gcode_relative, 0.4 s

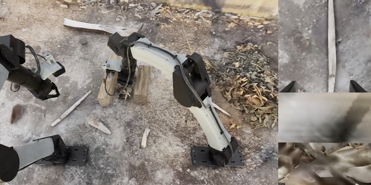R 336 68 49, 2 19 -98, 99 -13 -1, 68. L 213 329 163, 17 -15 -97, -64 -77 1, 47. Camera -80 -6 711, 46 1 -89, 1 -100 -1

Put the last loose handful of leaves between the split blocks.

T1 G91 G1 X0.4 Y0.0 Z0.3 A0.0 B0.0 C0.0 S81.4
T2 G91 G1 X0.0 Y0.0 Z0.0 A0.0 B0.0 C0.0 S46.1
